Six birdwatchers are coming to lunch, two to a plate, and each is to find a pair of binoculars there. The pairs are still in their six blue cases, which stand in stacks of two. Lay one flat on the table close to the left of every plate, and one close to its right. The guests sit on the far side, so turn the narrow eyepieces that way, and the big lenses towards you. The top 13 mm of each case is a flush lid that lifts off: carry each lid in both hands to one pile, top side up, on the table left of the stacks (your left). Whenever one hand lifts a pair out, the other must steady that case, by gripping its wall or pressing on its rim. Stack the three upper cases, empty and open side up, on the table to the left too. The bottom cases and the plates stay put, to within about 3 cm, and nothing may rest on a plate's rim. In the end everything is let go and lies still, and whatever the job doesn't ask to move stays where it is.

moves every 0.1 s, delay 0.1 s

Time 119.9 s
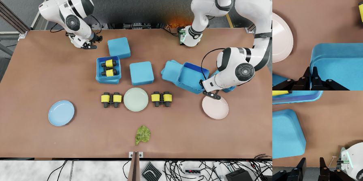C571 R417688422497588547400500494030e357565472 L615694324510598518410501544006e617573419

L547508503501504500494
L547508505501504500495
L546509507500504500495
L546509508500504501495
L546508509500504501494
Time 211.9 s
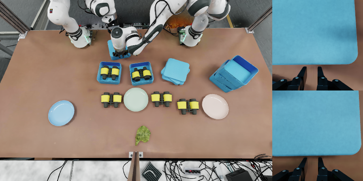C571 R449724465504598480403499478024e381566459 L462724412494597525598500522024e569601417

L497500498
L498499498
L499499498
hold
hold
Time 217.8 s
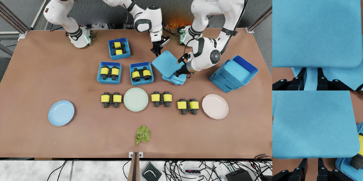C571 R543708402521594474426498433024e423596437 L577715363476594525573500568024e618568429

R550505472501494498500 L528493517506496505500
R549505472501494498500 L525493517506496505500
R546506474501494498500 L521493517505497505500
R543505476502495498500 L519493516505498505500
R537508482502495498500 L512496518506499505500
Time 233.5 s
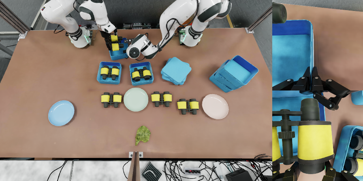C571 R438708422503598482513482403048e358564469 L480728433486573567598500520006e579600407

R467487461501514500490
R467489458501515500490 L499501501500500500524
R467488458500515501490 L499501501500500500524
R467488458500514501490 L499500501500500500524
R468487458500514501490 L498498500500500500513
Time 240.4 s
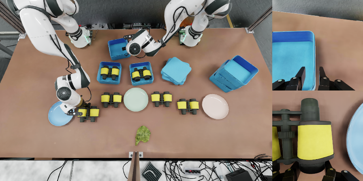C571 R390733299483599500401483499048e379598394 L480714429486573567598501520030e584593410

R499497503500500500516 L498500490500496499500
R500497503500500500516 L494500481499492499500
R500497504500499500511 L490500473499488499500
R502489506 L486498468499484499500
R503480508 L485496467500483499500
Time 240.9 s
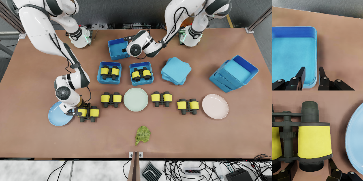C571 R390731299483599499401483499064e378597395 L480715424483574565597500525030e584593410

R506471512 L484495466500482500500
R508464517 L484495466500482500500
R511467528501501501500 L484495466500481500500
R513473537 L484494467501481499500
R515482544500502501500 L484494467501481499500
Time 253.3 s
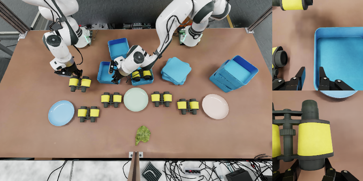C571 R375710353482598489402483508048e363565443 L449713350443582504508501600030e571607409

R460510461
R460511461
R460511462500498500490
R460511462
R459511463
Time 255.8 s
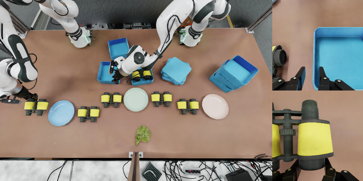C571 R297716310480597487402481502048e350585405 L449713350443582505508500600030e571607409

R475525480
R480526481500499497490
R483524483500499497490
R488526486500499497490
R492527489500499497490
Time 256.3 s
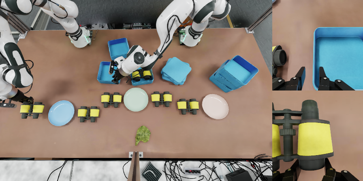C571 R287721305480597488402480502048e345591399 L449713350443582505508500600030e571607409

R496528491500499496490
R498525491500499497490
R499523491499500497490
R499521491499500497490
R499521491498500497490
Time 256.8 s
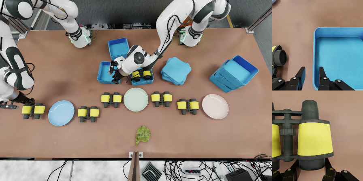C571 R286726305480597489402480501048e343595397 L449713350443582505508500600030e571607409

R498519491498500497490
R498519491498500497490
R498519492498500497490
R498517492498499498490
R498515492498499498490
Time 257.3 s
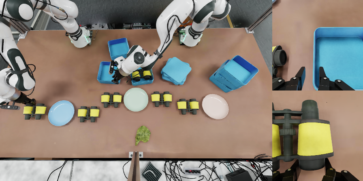C571 R286729305481598489402481501048e343596396 L449713350443582505508500600030e571607409

R499513492498499498490
R499512492498500497490
R499512492498500497490
R499512492498500497490
R498511493
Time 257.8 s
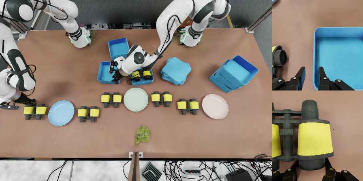C571 R286730304482598489402482501048e343597395 L449713350443582505508500600030e571607409

R497509495
R498505497
hold
R502498499
R502497500
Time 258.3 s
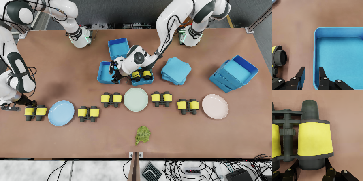C571 R285733302483598487401483501048e341600394 L449713350443582505508500600030e571607409

R502497502
R502497503
R501498503
R501498503
R501498503
R501498503
R501498503
R501498503501500500516 L503500500500502499500
R501497503501500500516 L508501501500505498500
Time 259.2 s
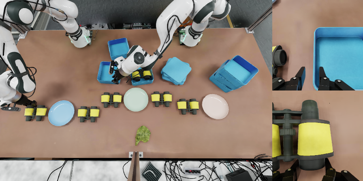C571 R285733302483598487401483501048e341600394 L449713350443582505508500600030e571607409

R502497503501500500516 L516501502500509496500
R502496504501500500512 L524501503501513494500
R504488508 L530500503501516492532
R506480511 L534498502501517491532
R512473517 L536497503500518490531
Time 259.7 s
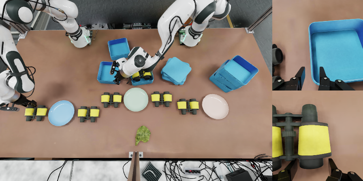C571 R285730301483598486401483502064e341598395 L453714350446584512520499598037e573607408

R518469522503502500500 L537496504499518489519
R528477529504505500466 L539496504498518489507
R537486534504508500466 L540496504498518488500
R540495536505509500467 L541497503497517488500
R542500537505510500483 L542497502497517488500
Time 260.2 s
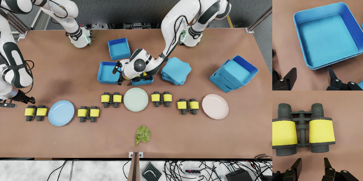C571 R293721306484598488401485505039e346590400 L462714352457587522540496591062e576606406

R541501536505511500500 L542498502496518488500
R538500535505511500500 L542498502496518488500
R537498534505511501500 L543498501496517488500
R537497534505511501500 L544497501495517488500
R537496533504511501500 L544497500495517488500
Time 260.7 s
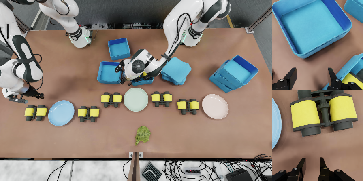C571 R310721317487599495402488516030e354583406 L472715353470591528559495581062e577604405

R537496533504511501500 L545497500495517488500
R537496533504510501500 L546496501494517488500
R536495533504510501500 L547496500494517488500
R536495532504510501500 L548496501494517488500
R536494531504511501500 L550497502493517488500
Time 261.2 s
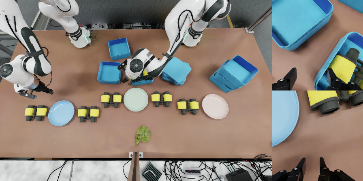C571 R326720326489599500404489527030e359578412 L481715353483594528574494567062e578603406

R535494530504511501500 L551497502493517488500
R535494529504511501500 L551496503492517488500
R536494529503511501500 L552495503492517488500
R535494528503510502500 L552494503492517488500
R537494527503510501500 L552494503492517488500
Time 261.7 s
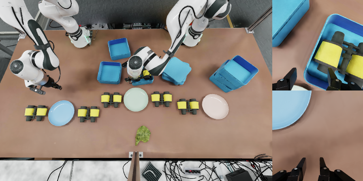C571 R342719336493600506408491538030e362574419 L490716354495597524586492551062e579599408

R538494526503511501500 L552494503491517488500
R538494524502511501500 L552494503491517489500
R539494524502511500500 L551494503490517489500
R540494524502511500500 L551493502489517490500
R540494523502511499500 L550493501489517491500
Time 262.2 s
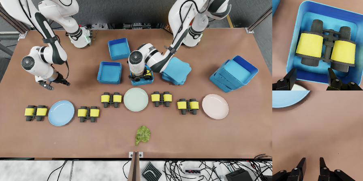C571 R358718345495599511413490548030e365571425 L501717355506598517594488532062e581594411

R542494522502512498500 L549493501489516492500e518471519
R543494522502512498500 L548493501490516492500
R543494522502512498500 L541492501491512493500
R543494522502512498500 L535492501493508494500
R543494522501513498500 L528492499495505495500
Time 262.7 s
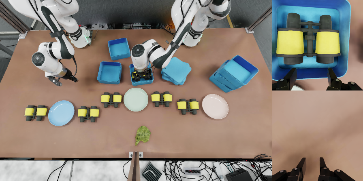C571 R374718353499599514418491557030e367569430 L510717356513599507598486516062e584589414

R543494521501513498500 L524492498496503496500
R544494520501513498500 L522493497496502496500
R544493519501512498500 L521493496496501496500
R544494518501512498500 L521493497496501496500
R544494517501512498500 L518494498496500497500
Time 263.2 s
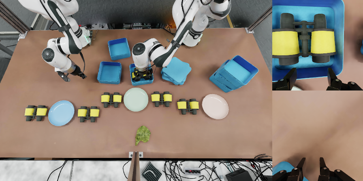C571 R391716361505598517426493566030e368568434 L513716356515599505598484513062e585587416

R544494517501513498500 L513495499497499498500
R544494516500513498500 L508497500
R545494516500513498500 L503499500
R545495515500513498500
R545495515499513498500 L497503499
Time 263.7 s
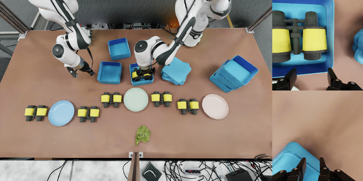C571 R408715368511598519434493575030e370567437 L517714356517598502598483513062e588584417

R544495514499513498500 L497503499
R544496514499512498500 L497502499
R544495514499512498500 L497502499
R545495513499513498500 L497502499
R545495512499513498500 L497502499
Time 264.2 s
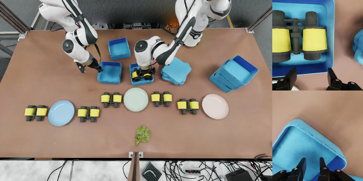C571 R425714375517597518443494582030e373567439 L517714356517599502598483514062e588584417

R546495512499513498500 L497502499
R547496511499513498500 L497502499
R548496510499513497500 L497502499
R549497508499513497500 L498502499
R550497507500513497500 L498501498
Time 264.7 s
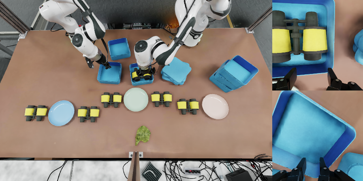C571 R441712381523596516454497589030e376567441 L517715356517599502598483514062e588584417

R551498506500513498500 L498501498
R553499505500513497500
R555502505500512497500
R556504505501512497500
R557507505501513498500
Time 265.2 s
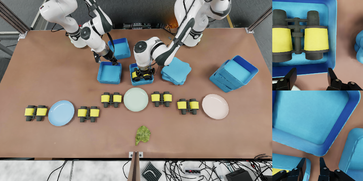C571 R457709387529595512465499594030e379567443 L516715355517599502598483514062e587585417

R558509504501513497500
R556511503501512497500
R545512501501510498500
R540514499502509498500
R536514498501509498500
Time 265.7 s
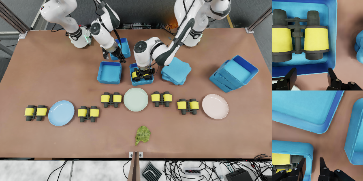C571 R473708391533594508475500597030e384569441 L516715355517599502598483514062e587585417

R534514497501508498500
R532514498501508499500
R529513498501507499500
R527512497501506499500
R525512497501506499500
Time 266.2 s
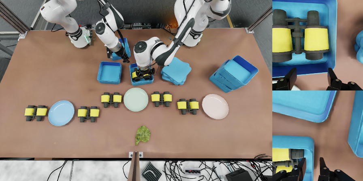C571 R480710392535593507480501598030e388571439 L516715355517599502598483514062e587585417

R524512497501506499500
R523512497501506499500
R523512498501506499500
R520511497501505499500
R518510496501504499500
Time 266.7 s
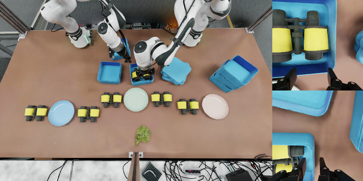C571 R483711393536593506483501598030e391572438 L517715355517598502598483514062e587585417

R516509496501504499500
R515509495501504499500
R514509496501504500500
R514509496501504500500
R512509497
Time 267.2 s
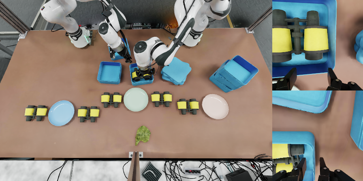C571 R485711392537593505484501599030e392572437 L517715355517598502598483514062e587585417

R508508497
R504505498
R501502499
R499498500
R498496500
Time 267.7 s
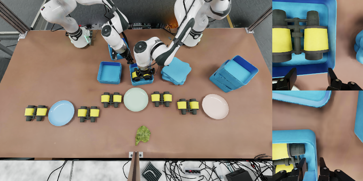C571 R488714391537593505487499599030e395575435 L517715355517598502598483514062e587585417

R497496500
R497497501
R496497501
R496497501
R496497501
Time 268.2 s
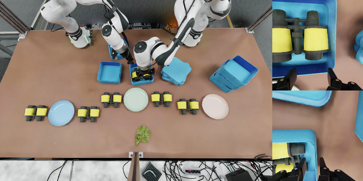C571 R488714391537593505487500599030e395575435 L517715355517598502598483514062e587585417

R496497501
R496497501
R498502501 L502506501
R499507501500499500500 L503512501
R502516502 L504523502
R505523502 L505533502
R506523501 L503532501
R508527501 L502534500
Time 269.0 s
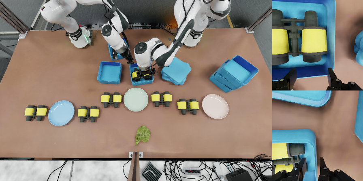C571 R488715392537593505487500599030e396575435 L518718356518598503597482514062e587586416

R510527499 L501531500
R512526498 L501528500
R512522497 L500522500
R513521497 L500519501
R513520496 L500517501
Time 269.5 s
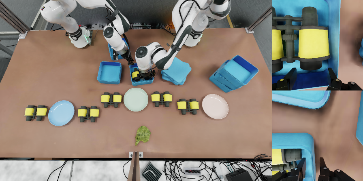C571 R488720393535593505486500599030e399577433 L519726357518598503597482514062e585589414

R513520496 L500517501
R513520496 L500517502
R513519496 L500516501
R512518497 L499516502
R511517497 L499516502
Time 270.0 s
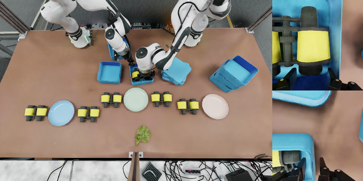C571 R490723393535593505486500599030e401579431 L520729358518598503597482514062e584589414

R510515497 L499514501
R509513496 L499512500
R509512496 L499511499
R509511496 L499510499
R507511497 L500508500
